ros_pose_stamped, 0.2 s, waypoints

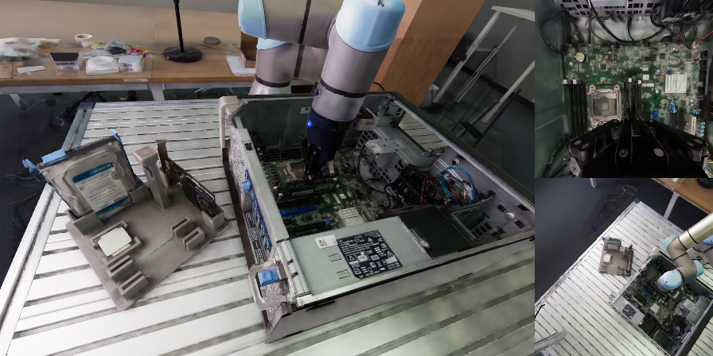R 392 -38 58, 0 0 -100, 100 0 0, 2. Camera 688 -268 414, -64 28 -72, 29 95 12
pose: {position: {x: 0.3916, y: -0.0383, z: 0.0575}, orientation: {x: -0.708, y: -0.707, z: 0.001, w: 0.001}}
gripper: {position: 0.0020}

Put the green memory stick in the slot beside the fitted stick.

pose: {position: {x: 0.3910, y: -0.0380, z: 0.0566}, orientation: {x: -0.708, y: -0.706, z: 0.001, w: 0.001}}
gripper: {position: 0.0153}
